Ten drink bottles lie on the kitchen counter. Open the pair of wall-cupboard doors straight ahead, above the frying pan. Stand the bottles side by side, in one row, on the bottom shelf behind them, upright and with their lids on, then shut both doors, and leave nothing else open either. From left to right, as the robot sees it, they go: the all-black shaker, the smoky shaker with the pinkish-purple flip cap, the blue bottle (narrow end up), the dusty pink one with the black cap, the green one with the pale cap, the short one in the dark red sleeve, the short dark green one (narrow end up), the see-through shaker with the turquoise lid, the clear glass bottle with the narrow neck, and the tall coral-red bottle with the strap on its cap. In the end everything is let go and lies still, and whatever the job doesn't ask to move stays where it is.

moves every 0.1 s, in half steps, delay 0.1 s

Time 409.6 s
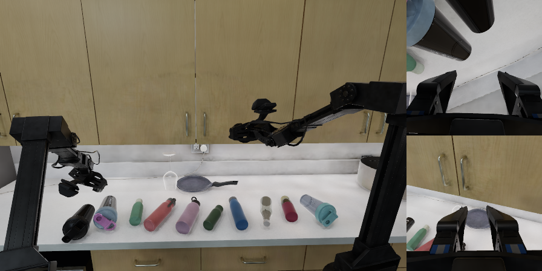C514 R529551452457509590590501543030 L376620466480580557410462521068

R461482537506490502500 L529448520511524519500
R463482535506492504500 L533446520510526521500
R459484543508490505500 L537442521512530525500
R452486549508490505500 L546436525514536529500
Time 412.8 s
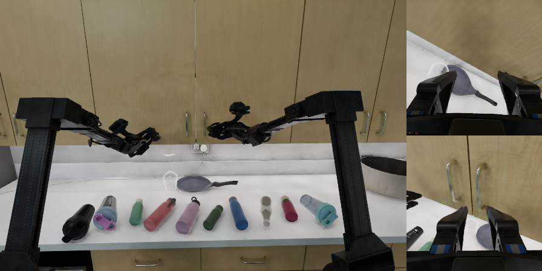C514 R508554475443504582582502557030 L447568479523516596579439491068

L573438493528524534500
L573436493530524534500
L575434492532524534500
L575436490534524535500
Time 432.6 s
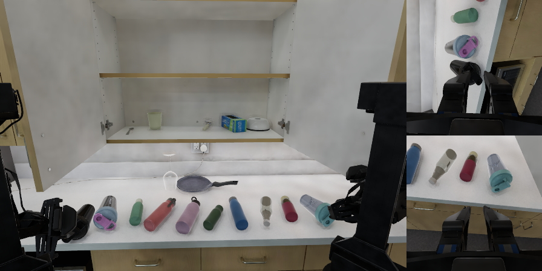C514 R608608403502556583599485508020 L402617391513563576509576435022

R490544559474506496500 L501520562487518537500
R491544564474508496500 L499518564487516535500
R493544570472510496500 L497514568487516535500
R495542574472512496500 L497512568487514535500
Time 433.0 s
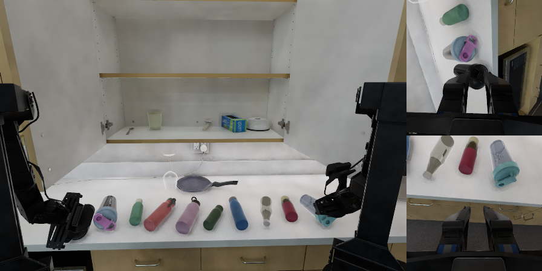C514 R606615414507568573598484505020 L402620402505572570484569430022

R498530554480508497500 L496508548492510523500
R494528556482508497500 L498506550492510521500
R499530564478512496500 L492506560490512527500
R494526554482508497500 L496502552492510521500
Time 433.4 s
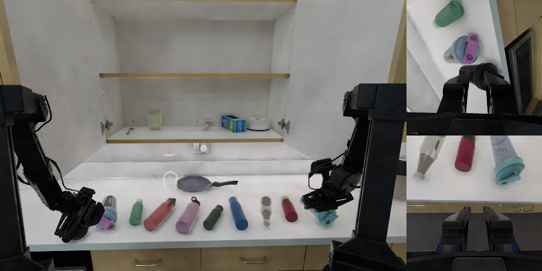C514 R606620424514577563598482501020 L401622412498576565466560428022

R492526560482508497500 L496502556492510523500
R495526568478512496500 L489502567492514527500
R494520558482510497500 L492500554492510521500
R490520559482510499500 L490498559492512521500
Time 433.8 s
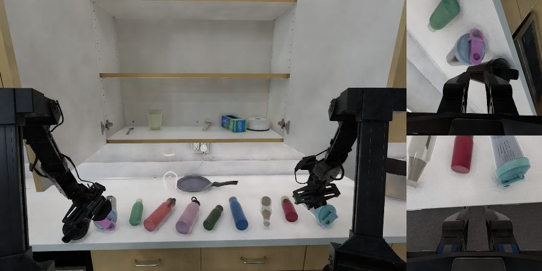C514 R605625432518583553598480498020 L400624420492579561453551428022

R493522568480512499500 L485500569490516525500
R494516558484510499500 L490498557492514521500
R490514557484508501500 L489498561490516521500
R491516562482510501500 L485500571486518523500
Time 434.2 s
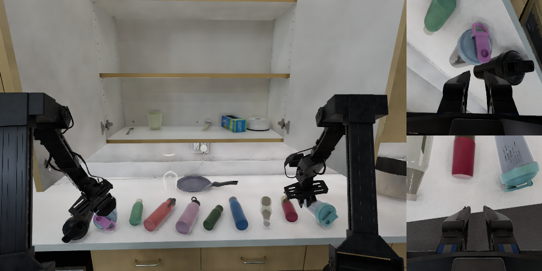C514 R603629441522588542598479493020 L398625430486581557440539430022

R494510552486508499500 L488496559491510515500
R490508553488506501500 L487498561491510513500
R492508558486508501500 L485500571489518519500
R496504548488506501500 L485498561491516515500
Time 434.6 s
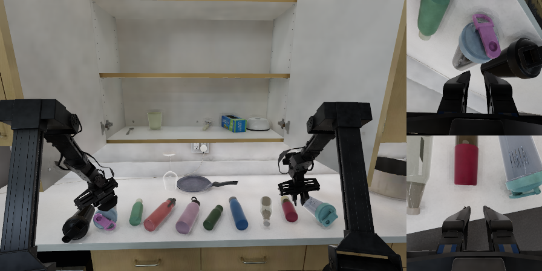C514 R602633450523593530597480489020 L395627442481584551426522436022

R493502546490504501500 L485500563489518515500
R492502550490506501500 L485506571487522517500
R495498542492504501500 L486504557489516513500
R493498540492504501500 L488504559489518511500
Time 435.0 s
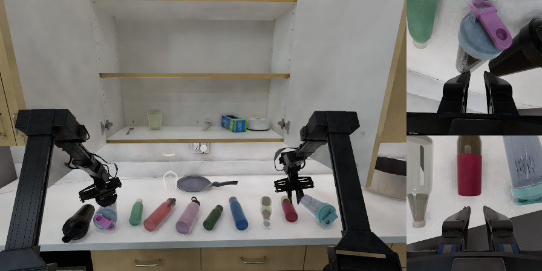C514 R600635456522595522597481486020 L392631452479587545417510444022

R493496540492504501500 L485504565487524513500
R497494534 L486498551491518509500
R496492530496502502500 L487496545493516508500
R498490530498502502500 L485494545493516508500
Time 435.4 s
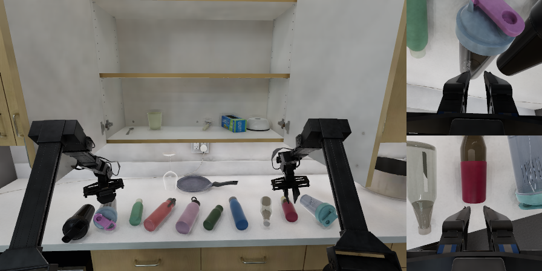C514 R599637461520597516597482485020 L391635461480589541410500456022

R498490528498500502500 L483494541495514508500
R498488526498500500500 L483490535498512506500
R498486524 L484488531498510506500
R499488520500500500500 L484484527498510506500
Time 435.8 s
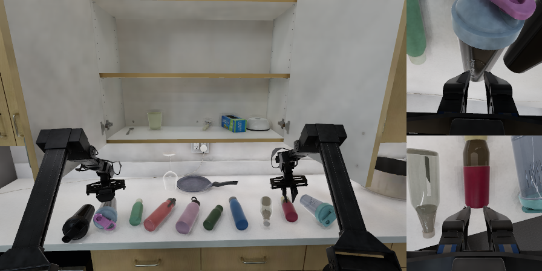C514 R599638463519597512597484484020 L390638466481591538406495465022

R499486520 L484482523500508504500
R501484516500500498500 L485476519
R501484516 L483476519502502504500
R501486516500500498500 L481478519502504504500
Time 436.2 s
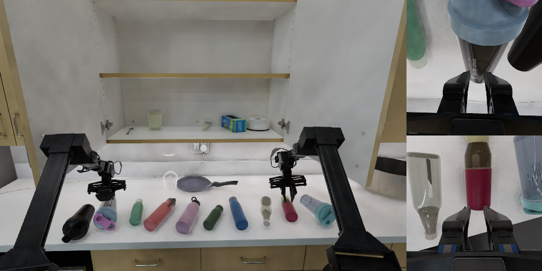C514 R598638464518598510597484483020 L390639469482591536405493470022

R499486520 L481480519500506504500
R501484516 L481478517
R499482514 L481476513
R501482512 L479472508
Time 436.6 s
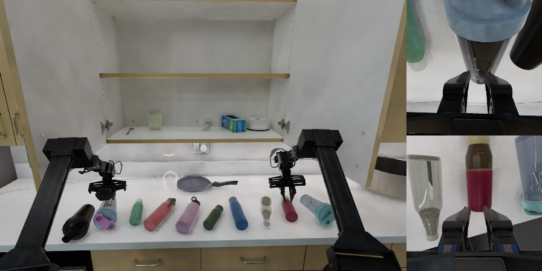C514 R598639465517598509597484483020 L390640470482592535404492473022

R501482512 L479472508
R501482512 L479472507
R503482512 L479472507
R503486508 L484474505
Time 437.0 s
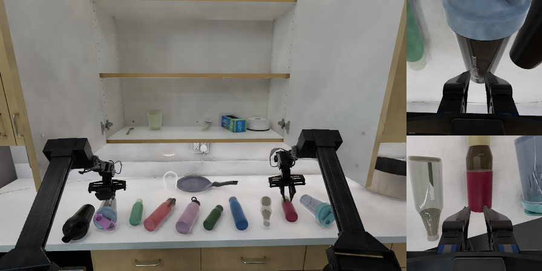C514 R598638466518598510597484483020 L389640470482592535404492473022

R502490506 L491474507
R502490504 L497476510
R500492504 L499476508
R500494502 L500482506
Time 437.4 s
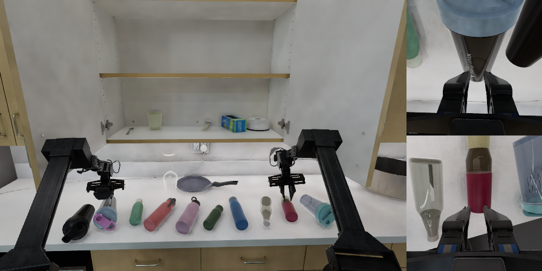C514 R598638466518598511597484483020 L387638471481591536404492472022

R500494502 L502492502
R502496502
hold
R502496502
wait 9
R502498500500500502540 L500500500500502500540
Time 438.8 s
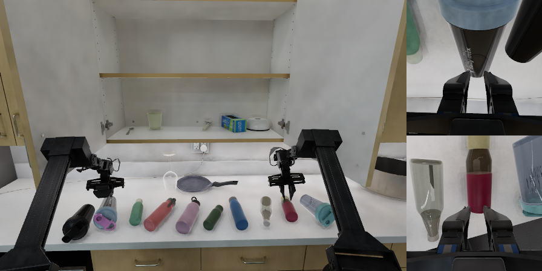C514 R598637467518598511597484483020 L387637471481591537404491472022

R500500500500500502540 L498500500500502500540
R500498500500502500533 L498500502500500500532
R500500498500502500514 L500500500500500500514
R500500498500500500505 L498502500500500500505
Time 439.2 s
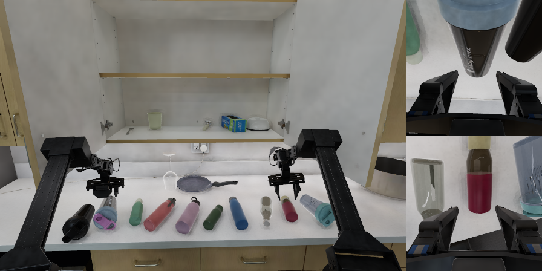C514 R598637467518598511597484484066 L387637471481591537404491473067

L500500500
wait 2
R508516505
R515534509
R521554514 L495516508
R523574508 L493528516
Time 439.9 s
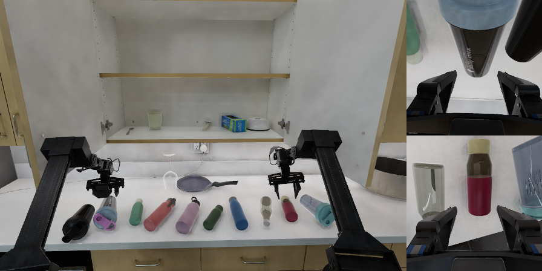C514 R598637469518597513597484484067 L387636471481591537404491473068

R520562501 L495532512
R516556499 L494548506
R512554501 L491548507
R510554499 L492550503
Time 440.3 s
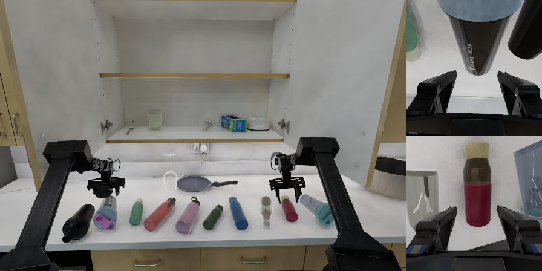C514 R601644470518597513597484483067 L387638475481590539404491473068

R510550497 L490544501
R510546495 L490542501
R510544495 L490540499
R508542495 L488536497
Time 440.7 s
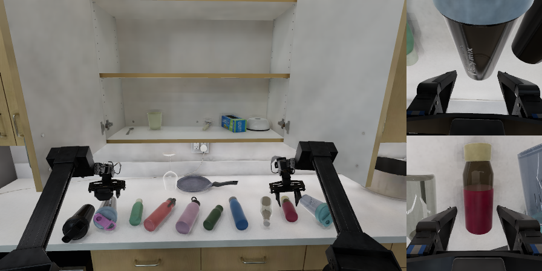C514 R601649471518597513597484483067 L386642476481590539404491473068

R508538495 L488534499
R509540493 L488536497
R508538495 L488536497
R509532493 L490532495
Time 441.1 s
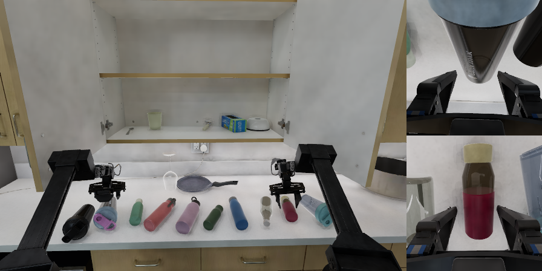C514 R602652472518597513597484483067 L386645477481590539404491473068

R507528492 L492526493
R507526492 L492524493
R507524490 L492524493
R507524490 L493524491
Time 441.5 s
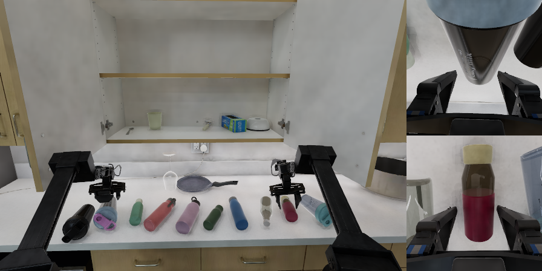C514 R602652472518597513597484483067 L386645478481590539404491473068

R507524490 L493524491
R505518492 L492518493
R504510498 L496512496
R500504500
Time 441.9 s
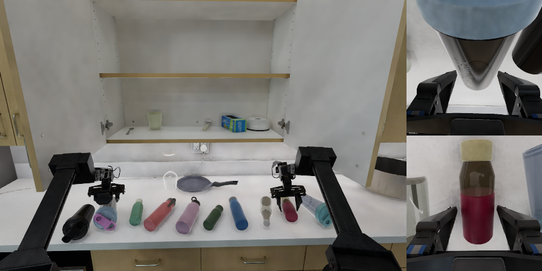C514 R603655471518598511597484484067 L385648477481591537404491473068

hold
hold
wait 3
R498502500500500500467 L500502498500498500479
R498500500500500500467 L500502498500498500479
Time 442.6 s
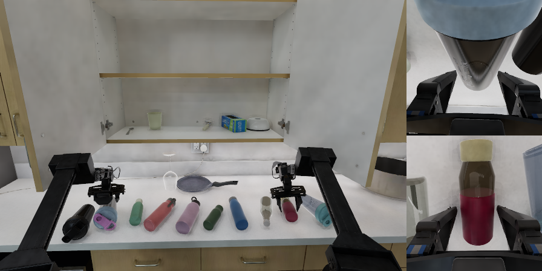C514 R603655471518598511597484484055 L385648477481591537404491473068

R498502500500500500480 L500500500500498500481
R498500500500500500483 L500502498498500500481
R498502500500500500483 L500500500500500500481
R498502500500500500483
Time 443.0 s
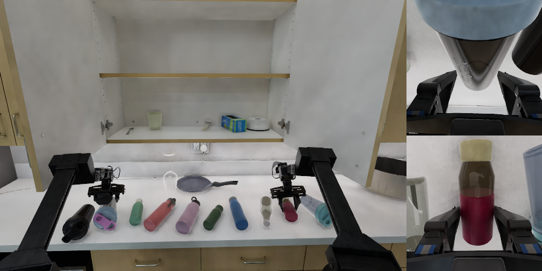C514 R603655471518598511597484483052 L385648477481591537404491473068

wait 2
R500490500 L500486498
R500480500 L500468500
R500466500 L506444500500496498490
R500454498 L512418503504490496490
R496436504 L525398510511482491490
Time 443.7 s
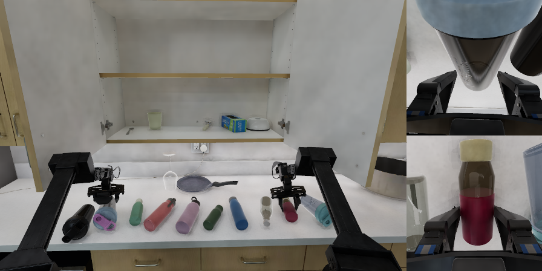C514 R603655469518598509597484484052 L385646474481592534405492470068

R489416513508498501490 L535386517515474487490
R478402520514494501490 L547392518517470481490
R466396524518492501490 L551400516518468479490
R450394526524490502490 L547404514520468477490
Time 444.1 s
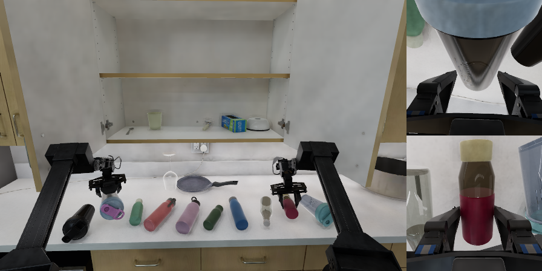C514 R601647469517598512598485484052 L390634475484592537413504451068

R438394525528490504490 L543406511520466477490
R430396525532488504490 L541410511520466477490
R428398521532488506490 L541412511520466477490
R426400519534488507490 L543416511520468477490
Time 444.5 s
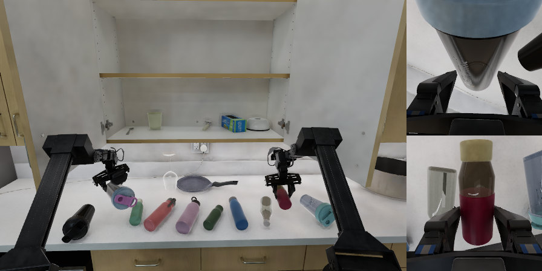C514 R592637471513596524599489488052 L395626475487591540426518435068

R427404517534488505490 L541416511520468477490
R447424514526490504490 L531432510515480485490
R445424512528490504490 L531430510515478483490
R439424508530490506490 L533426508518472479490
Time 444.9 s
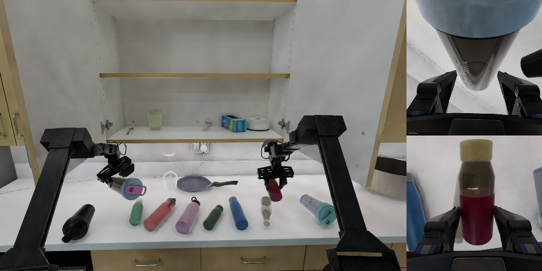C514 R581627472508592539600494494052 L401619475490589544443531424068

R431414509534488507490 L539416509520468475490
R423410510536488507490 L543414509520468473490
R421412508536486507490 L545414509520466473490
R423414504536486507490 L542416507520466473490
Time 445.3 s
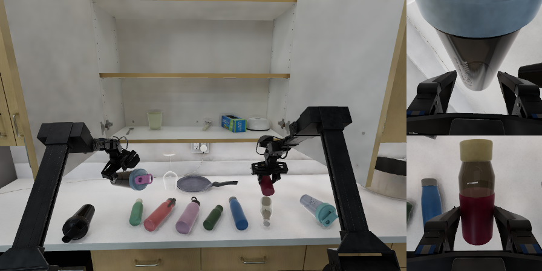C514 R569617473501584554600499500052 L406612475493587548467544416068

R426416503536488507490 L542418507520468473490
R428414503536488507490 L540418505520468471490
R428416503536488507490 L540416505520468471490
R427416505535488509490 L540416505520468471490
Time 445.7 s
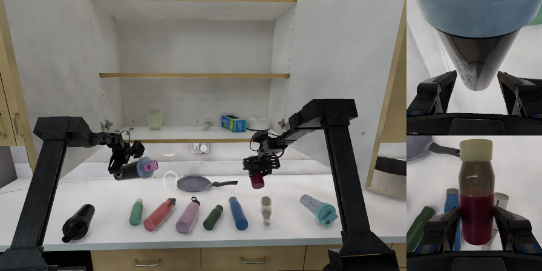C514 R558608473494573568600501507052 L411604475496584554494553416068

R429416507535488509490 L542414505520468471490
R431418505535488509490 L542414505520468469490
R431418507535488509490 L538418505520468469490
R433416511535490509490 L538418505520468469490
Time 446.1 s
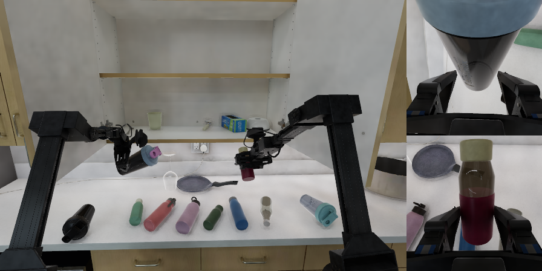C514 R548599474487561578599504513052 L415597475498581558518558420068

R433414515535490509490 L538420503518470469490
R435414517535490509490 L538416503520470469490
R434414519535490509490 L538416505520470467490
R434414521535490509490 L538416505520472467490
